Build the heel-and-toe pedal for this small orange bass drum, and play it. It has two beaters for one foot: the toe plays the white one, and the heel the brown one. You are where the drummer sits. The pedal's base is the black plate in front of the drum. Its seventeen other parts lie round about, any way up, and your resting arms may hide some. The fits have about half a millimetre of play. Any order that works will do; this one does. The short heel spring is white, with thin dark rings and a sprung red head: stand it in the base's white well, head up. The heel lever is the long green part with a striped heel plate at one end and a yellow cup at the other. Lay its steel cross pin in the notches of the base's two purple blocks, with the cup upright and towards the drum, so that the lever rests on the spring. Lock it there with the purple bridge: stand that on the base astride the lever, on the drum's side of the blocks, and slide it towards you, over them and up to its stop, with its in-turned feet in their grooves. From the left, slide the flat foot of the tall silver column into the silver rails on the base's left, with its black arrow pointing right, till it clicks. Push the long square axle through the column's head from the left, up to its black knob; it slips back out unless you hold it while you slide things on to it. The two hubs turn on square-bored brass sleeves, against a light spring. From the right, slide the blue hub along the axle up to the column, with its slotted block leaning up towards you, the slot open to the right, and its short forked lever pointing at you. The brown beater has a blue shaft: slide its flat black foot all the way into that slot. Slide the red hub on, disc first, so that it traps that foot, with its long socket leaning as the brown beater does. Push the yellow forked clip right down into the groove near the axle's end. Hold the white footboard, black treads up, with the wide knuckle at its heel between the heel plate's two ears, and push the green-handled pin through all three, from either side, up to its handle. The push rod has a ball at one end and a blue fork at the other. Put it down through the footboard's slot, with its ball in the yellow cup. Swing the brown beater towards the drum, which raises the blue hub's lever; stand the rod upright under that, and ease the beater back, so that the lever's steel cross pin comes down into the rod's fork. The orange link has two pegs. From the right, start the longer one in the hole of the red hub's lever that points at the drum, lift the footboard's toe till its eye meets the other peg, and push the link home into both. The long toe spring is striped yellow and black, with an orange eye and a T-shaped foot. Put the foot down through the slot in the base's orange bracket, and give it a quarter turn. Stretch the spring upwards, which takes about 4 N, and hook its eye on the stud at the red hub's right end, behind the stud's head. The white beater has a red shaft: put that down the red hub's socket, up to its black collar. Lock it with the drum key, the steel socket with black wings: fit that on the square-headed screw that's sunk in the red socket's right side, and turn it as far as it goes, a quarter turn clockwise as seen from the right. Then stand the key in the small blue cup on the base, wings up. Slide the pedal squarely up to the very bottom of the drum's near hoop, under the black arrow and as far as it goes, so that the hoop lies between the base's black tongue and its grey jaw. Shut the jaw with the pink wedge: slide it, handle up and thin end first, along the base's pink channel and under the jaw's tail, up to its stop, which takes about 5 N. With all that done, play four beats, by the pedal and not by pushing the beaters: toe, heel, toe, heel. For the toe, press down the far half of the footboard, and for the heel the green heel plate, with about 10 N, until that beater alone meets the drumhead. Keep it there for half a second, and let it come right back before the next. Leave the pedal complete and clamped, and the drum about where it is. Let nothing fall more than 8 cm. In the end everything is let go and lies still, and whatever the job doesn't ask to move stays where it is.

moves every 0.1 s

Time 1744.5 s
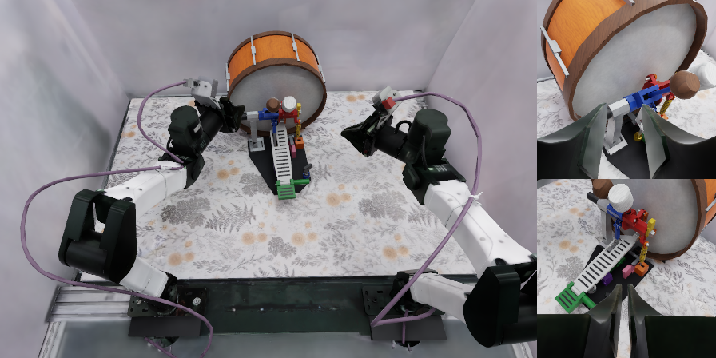C559 R544647374430514570570501571005 L477648400549499587586483452036

R508488504505507506500 L500485482511525505500
R506492504504506503500 L500489483509521505500
R505493504504505502500 L501493484508518506500
R505493503504505502500 L500497486507515506500
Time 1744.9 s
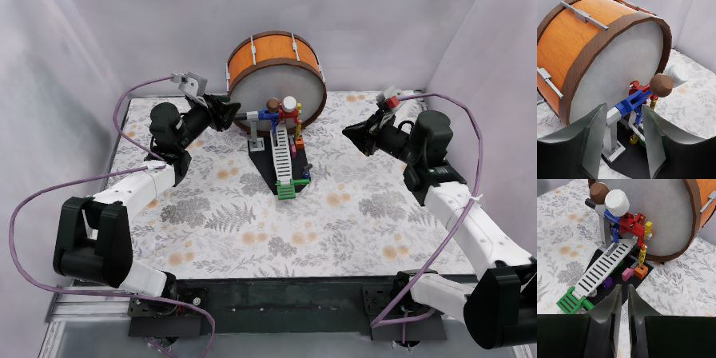C559 R545646374431513571572503570005 L476641396563491578577489437036

R505493503504504501500 L499500489506513505500
R504493502504504501500 L497501492505510505500
R503493502504503501500 L497502493504508504500
R502496501503502501500 L497504495503506504500
